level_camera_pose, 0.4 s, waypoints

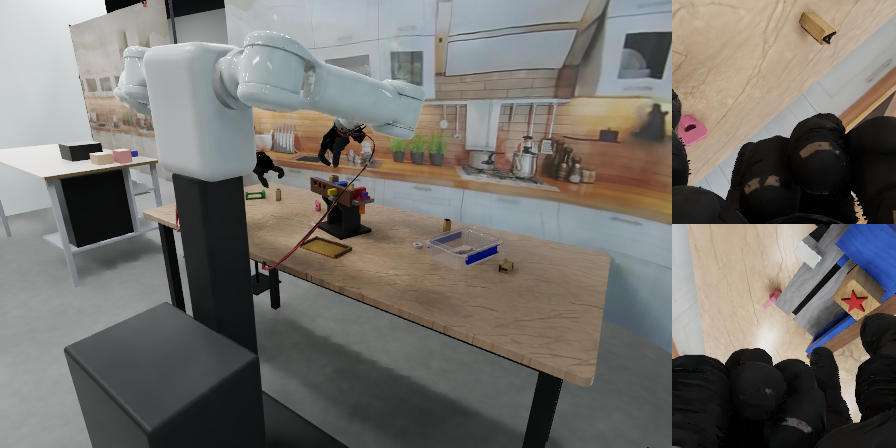R -13 245 1287, 2 100 -2, 55 -3 -84, 29, tips -9 -129 194, -12 -170 193, 6 -121 123, 17 -127 123, 27 -118 106. L -258 342 1451, 15 93 33, 60 -36 72, 58, tips -22 105 198, -23 175 202, 3 115 136, 20 117 137, 34 114 113. Camera 485, 0 34 94, 100 0 0
R497561572502600498555497416029t500500500i500500500m500500500r500500500l500500500 L435586613515593533560464572058t500500500i500500500m500500500r500500500l500500500

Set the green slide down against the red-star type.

R497561572502600498555497416032 L428588622515595529545468583049t504503500i503496500
